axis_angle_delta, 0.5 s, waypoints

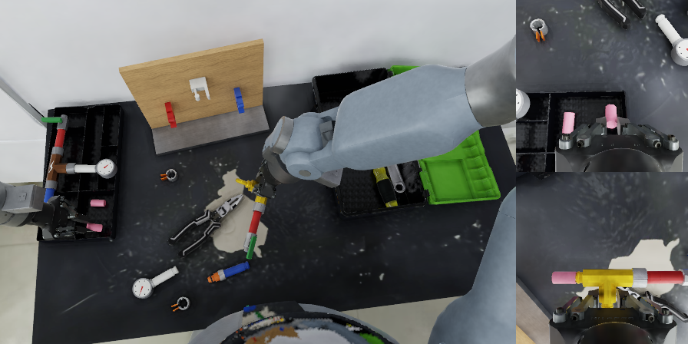R 378 -13 99, 11 29 -95, -93 38 1, 24. L 345 379 43, -4 -34 -94, -100 10 1, 15. Camera 111 15 940, 34 -4 -94, -12 -99 0

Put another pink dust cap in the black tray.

right position: 0.0 0.0 0.0; rotation: -0.11 0.20 -0.97 0.1; gripper: 0.0
left position: 0.0 0.2 -1.5; rotation: 0.56 -0.56 0.61 0.8; gripper: 0.0
